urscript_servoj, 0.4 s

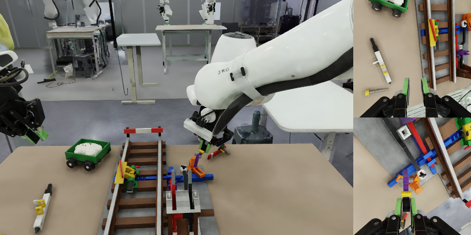R joints 23 6 3 -116 3 136 -123, 565 -112 140, 18 16 -97, 49 84 23, 12. L joints -39 -36 33 -140 -4 125 -5, 450 316 239, 20 -40 -89, -1 -91 41, 20. Camera -108 -34 557, 90 1 -43, 1 -100 -1
servoj([0.4006, 0.1074, 0.0580, -2.0183, 0.0593, 2.3710, -2.1498]) # right
rq_move(217) # right
servoj([-0.6724, -0.6288, 0.5740, -2.4379, -0.0718, 2.1775, -0.0906]) # left
rq_move(194) # left

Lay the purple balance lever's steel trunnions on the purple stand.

servoj([0.4592, 0.1161, 0.1127, -1.9368, -0.0520, 2.2476, -2.2576]) # right
rq_move(254) # right
